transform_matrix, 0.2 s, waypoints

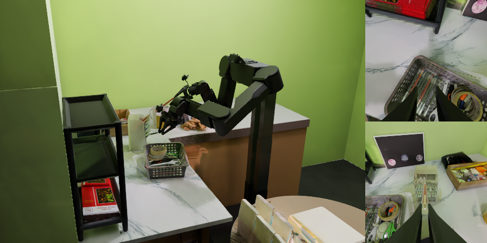R 374 -170 319, 90 -25 -37, -27 -96 0, 8. L 553 113 231, 63 16 -76, 26 -97 1, 26. Camera 1010 1610 856, -33 -88 -34, -94 35 0
right matrix: 0.355 -0.269 0.895 0.374 -0.100 -0.963 -0.250 -0.170 0.930 0.000 -0.369 0.319; gripper: 0.008
left matrix: 0.732 0.258 0.631 0.553 0.200 -0.966 0.163 0.113 0.652 0.006 -0.758 0.231; gripper: 0.026

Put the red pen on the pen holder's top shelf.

right matrix: 0.361 -0.288 0.887 0.387 -0.095 -0.958 -0.272 -0.189 0.928 0.014 -0.373 0.318; gripper: 0.000
left matrix: 0.731 0.257 0.632 0.554 0.198 -0.967 0.163 0.112 0.653 0.006 -0.757 0.232
